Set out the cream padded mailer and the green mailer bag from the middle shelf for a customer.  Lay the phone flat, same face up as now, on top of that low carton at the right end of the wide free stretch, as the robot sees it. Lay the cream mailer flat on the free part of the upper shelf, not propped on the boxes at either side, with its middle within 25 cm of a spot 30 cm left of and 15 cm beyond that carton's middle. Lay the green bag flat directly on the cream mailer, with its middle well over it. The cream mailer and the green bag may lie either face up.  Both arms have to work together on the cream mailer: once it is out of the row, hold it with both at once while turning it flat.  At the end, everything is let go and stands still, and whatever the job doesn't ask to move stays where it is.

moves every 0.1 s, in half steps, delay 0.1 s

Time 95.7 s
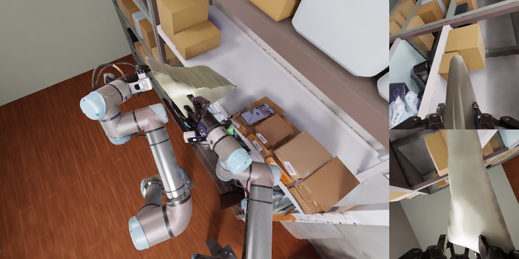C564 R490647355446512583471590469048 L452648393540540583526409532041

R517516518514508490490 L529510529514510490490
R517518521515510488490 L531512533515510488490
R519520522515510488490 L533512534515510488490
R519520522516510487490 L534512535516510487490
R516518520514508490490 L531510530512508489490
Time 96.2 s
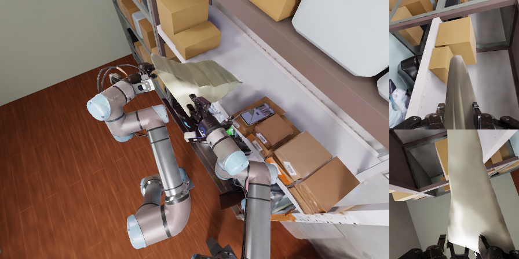C564 R493649358450508586475594477048 L456650398546531583522405523041

R517518521514508490490 L531510530512508489490
R517518521514508490490 L532512531512508489490
R518520524515510488490 L533512534515510488490
R518520524515510488490 L533512534515510488490
R518520524515508488490 L533512534515510488490
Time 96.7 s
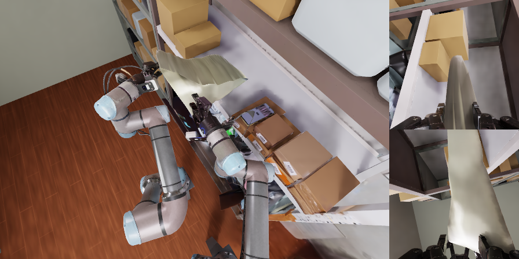C564 R496652361455504589480597485048 L460651402551522583517403515041

R517518521512508489490 L531510530514508490490
R514516519511506491490 L527508525510508492490
R515514517510506492490 L525508524510506492490
R513514516509506494490 L522506522509506494490
R512514515507506493490 L522506522507506493490
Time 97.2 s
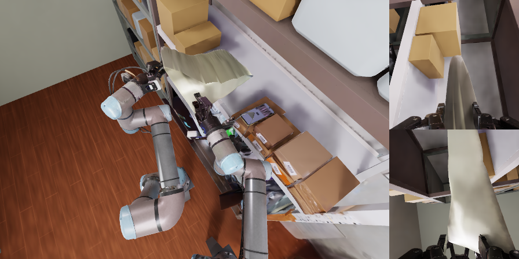C564 R498654364459500591484598493048 L465652406555514582513401508041

R511514517506504494490 L520506520507506493490
R509512516506504494490 L518506519506504494490
R508512513506504494490 L515506517506504494490
R508512513505504496490 L514506514505504496490
R507510512505502496490 L513504513505504496490
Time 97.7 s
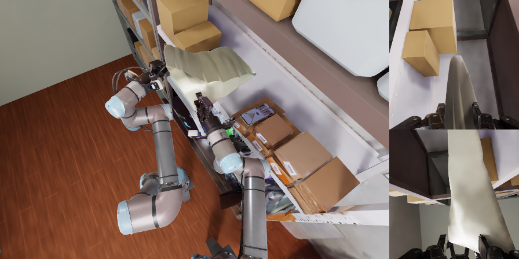C564 R500655366461498592487599497048 L467653409557509581510401504041

R507510512505502496490 L511504512505504496490
R506510509 L512504511505502496490
R506508509504502498490 L511504509
R504508508 L511504509
R504508508502502497490 L509502508502502497490
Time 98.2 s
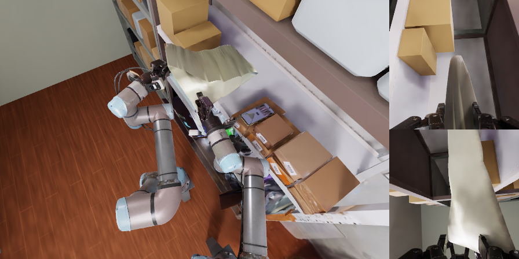C564 R501656367462496592489599499048 L469654411559506581508400501041

R503506507 L509502508
R503506507 L507502507
R503506507502502497490 L507502507502502497490
R503508507 L507502507
R503508507 L507502507504502498490
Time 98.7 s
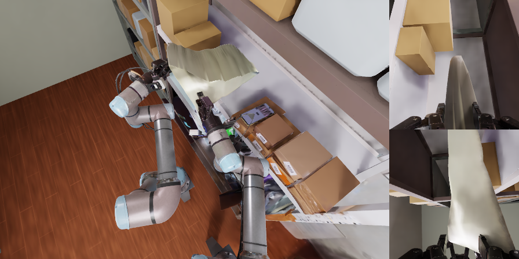C564 R501657368463496593490599501048 L470654412559504580507400500041

R503508507502502497490 L507502507
R503508507 L507502507
R503508507 L506502506503502499490
R503506507504502498490 L506502506
R501506506 L506502506501502498490
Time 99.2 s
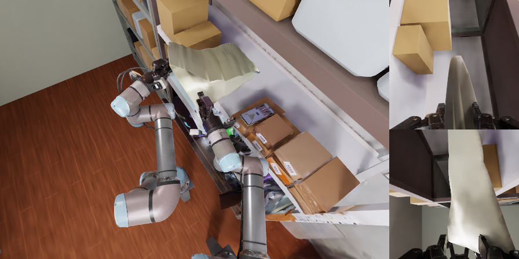C564 R502657368464495593491600502048 L471654413560503580506400499041

R502506504 L505502503
R501504503 L505502503
R499504502 L503502502
hold
hold
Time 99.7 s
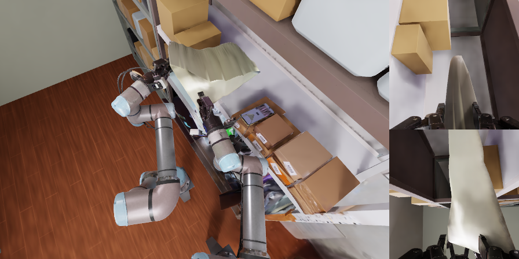C564 R502658369464494593492600503048 L471654414560502580505400498041

hold
hold
hold
R500500500497500501530
R500500500497500501530
R500500500497500501530
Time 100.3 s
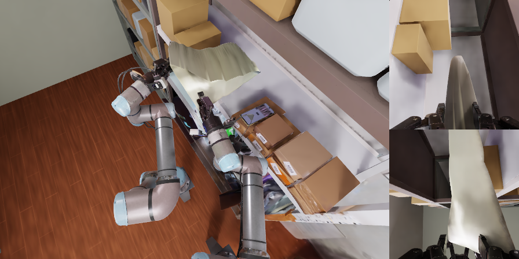C564 R502658369464494593492600504048 L471655414560502580505400499041

R500500500499500502530
R501496498500500500521
R501496498500500500507
R501496498
R501496498
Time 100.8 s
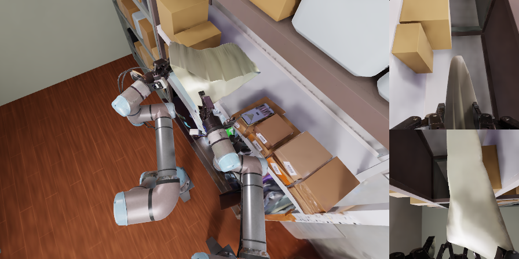C564 R502659369464495593492600502077 L472655414561502579505400499041

hold
hold
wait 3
R504502491
R507502478
R512504467
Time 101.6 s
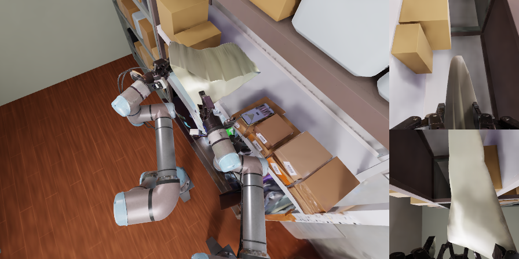C564 R502658369464495593492600503077 L472654414560502580505400498041

R515506459
R517506456
R518506454
R518506454
R517506456
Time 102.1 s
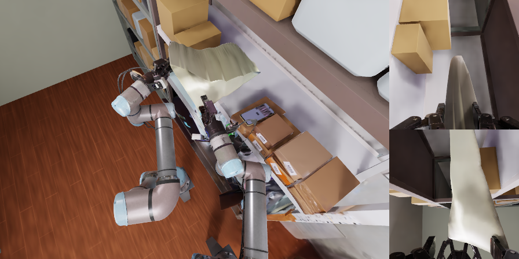C564 R505658363464495593492600503077 L472654414560502580505400498041

R517506456 L507508504
R517506456 L515516510
R517506456 L522524514
R517506453 L527530518
R517506453 L530532520501500498490
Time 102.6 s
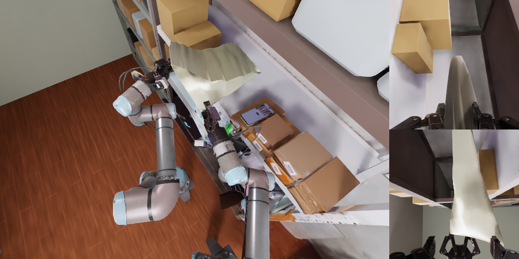C564 R507659356464495593492600503077 L473656415560502580505400498041

R517506453 L530532520
R517506453 L532534521
R517506456 L530532520
R512504467 L529534522
R510504478 L531534523501498498490
